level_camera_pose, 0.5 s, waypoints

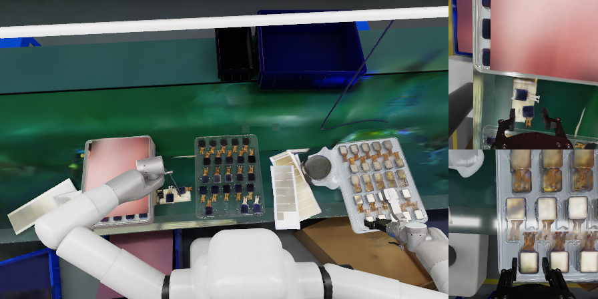R 605 1199 178, -5 94 35, 99 0 13, 42. L -254 1149 300, -9 100 -2, -24 0 97, 46. Camera 1271, 0 93 38, 100 0 0
R651800294495594535599500513042 L437787325491600498476500597046

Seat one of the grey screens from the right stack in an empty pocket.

R651800294495594535599500513022
